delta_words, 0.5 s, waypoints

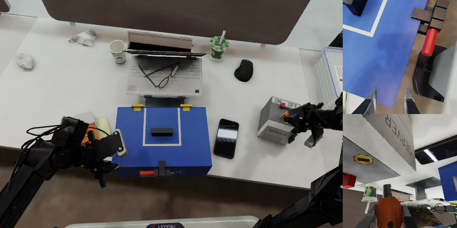R 426 680 387, -43 76 49, -76 -2 -65, 28. L -141 672 218, 53 82 20, 36 0 -93, 35. Camera 850, 3 87 49, 100 -4 0

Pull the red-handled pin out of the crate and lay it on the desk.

R right 25 down 8 away 2 tipnear 11 cw 9 tipleft 2 close 28 L right 41 up 2 near 23 cw 14 tipright 2 close 1
